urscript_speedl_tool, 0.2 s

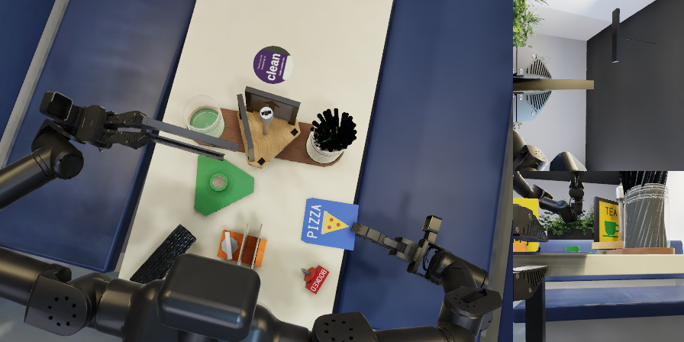R 272 1258 55, -91 0 41, 0 100 0, 31. L -219 831 226, 84 -50 -19, -23 0 -97, 14. Camera 1259, -1 98 17, 100 1 0

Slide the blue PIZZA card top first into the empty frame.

speedl(in_tool([-0.002, 0.001, 0.003, -0.04, -0.01, -0.01]), a=5) # right
rq_move(255) # right
speedl(in_tool([0.000, 0.000, 0.000, 0.00, 0.00, 0.00]), a=5) # left
rq_move(255) # left
